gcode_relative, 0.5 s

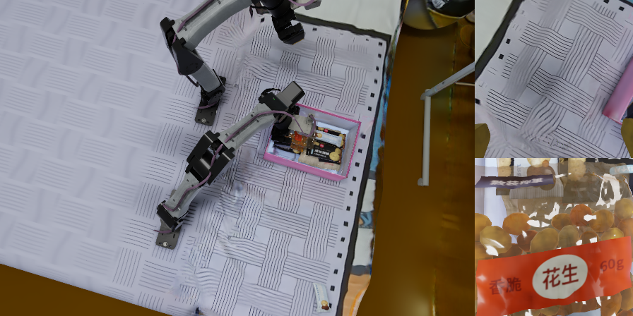R 318 175 66, 47 1 -88, 0 -100 -1, 83. L 218 407 321, 44 26 -86, 51 -86 0, 94. Camera 215 -168 1097, -5 19 -98, 96 27 0

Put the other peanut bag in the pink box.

T1 G91 G1 X-0.5 Y-0.6 Z-0.1 A-0.1 B-0.2 C0.0 S78.5
